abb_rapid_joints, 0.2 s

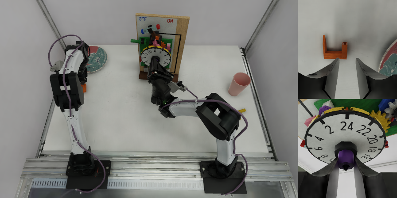R joints 49 113 63 52 55 111, 429 6 248, 99 -10 2, 6 40 -92, 27. L joints 6 134 117 -70 -30 -93, 462 410 57, -2 50 -86, 98 17 8, 32. Camera -169 18 962, 49 2 -87, 1 -100 -1
T_ROB_R: MoveAbsJ [48.6,113.0,62.7,52.4,54.7,111.4], vmax, fine, tool0;
T_ROB_R: g_MoveTo 27.5;
T_ROB_L: MoveAbsJ [6.1,134.0,116.8,-69.9,-30.3,-93.2], vmax, fine, tool0;
T_ROB_L: g_MoveTo 32.0;

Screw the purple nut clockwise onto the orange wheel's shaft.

T_ROB_R: MoveAbsJ [48.6,113.0,62.7,52.4,54.7,111.6], vmax, fine, tool0;
T_ROB_R: g_MoveTo 0.0;
T_ROB_L: g_MoveTo 31.5;
